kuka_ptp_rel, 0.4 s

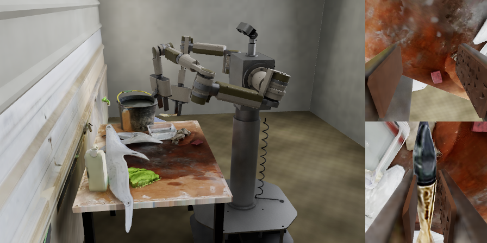R joints 3 61 -116 -94 -83 43, 392 -134 186, 13 13 -98, -71 71 0, 15. L joints -17 79 -74 -114 95 -94, 487 99 305, -11 -11 -99, 50 -87 4, 46. Camera 565 1775 835, -10 -93 -34, -99 11 0

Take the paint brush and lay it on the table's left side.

R: GRIP(0.0)
L: PTP_REL {A1 5.38, A2 17.20, A3 13.54, A4 0.36, A5 -5.20, A6 -15.33}
L: GRIP(45.9)
